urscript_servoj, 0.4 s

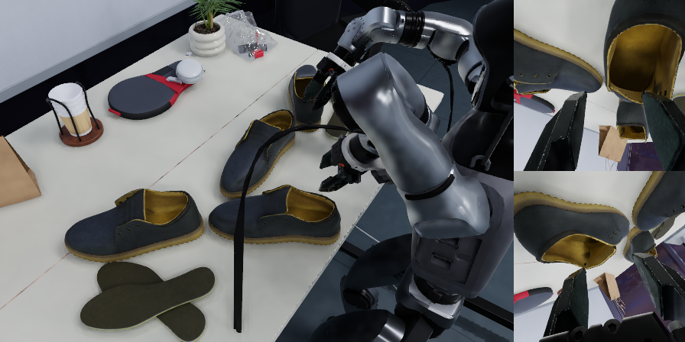R joints -85 -69 66 10 -112 -51 -49, 335 -111 148, 25 63 -73, -77 59 25, 43. L joints -148 39 -107 -60 -53 59 -28, 207 59 143, 50 5 -86, -47 85 -22, 43. Camera 19 521 662, 41 -56 -72, -81 -59 0
servoj([-1.4756, -1.2101, 1.1468, 0.1789, -1.9501, -0.8817, -0.8488]) # right
rq_move(120) # right
servoj([-2.5876, 0.6886, -1.8712, -1.0389, -0.9183, 1.0291, -0.4852]) # left
rq_move(120) # left

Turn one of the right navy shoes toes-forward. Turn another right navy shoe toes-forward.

servoj([-1.7959, -1.1253, 1.7831, 0.3760, -1.9616, -0.3283, -1.0487]) # right
rq_move(123) # right
servoj([-2.5887, 0.6874, -1.8828, -1.0212, -0.9278, 1.0188, -0.4794]) # left
rq_move(123) # left
